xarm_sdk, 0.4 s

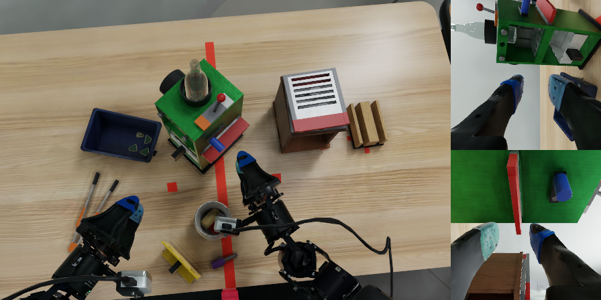R 318 -46 130, 93 37 0, 0 0 100, 29. L 244 131 191, 75 -62 -21, -27 0 -96, 25. Camera 149 0 813, 26 -3 -96, -10 -99 0
right.set_servo_cartesian([317.8, -45.7, 130.0, 90.1, 0.0, 111.8])
right.set_gripper_position(258)
left.set_servo_cartesian([244.3, 130.8, 191.0, -102.1, -9.8, -127.6])
left.set_gripper_position(226)

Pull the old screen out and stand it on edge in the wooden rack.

right.set_servo_cartesian([318.9, -44.7, 128.0, 90.0, 0.3, 110.6])
right.set_gripper_position(254)
left.set_servo_cartesian([244.3, 132.9, 189.0, -101.9, -9.4, -127.8])
left.set_gripper_position(215)
